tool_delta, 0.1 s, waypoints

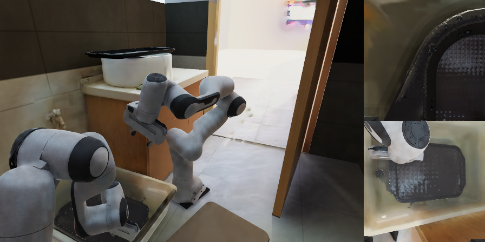R -171 406 800, -30 94 17, -81 -34 48, 78. L -258 831 664, 9 99 -6, -88 10 46, 71. Camera 864, 0 38 93, 100 0 0

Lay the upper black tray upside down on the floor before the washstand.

R500500499500500499500 L501499495500499500501
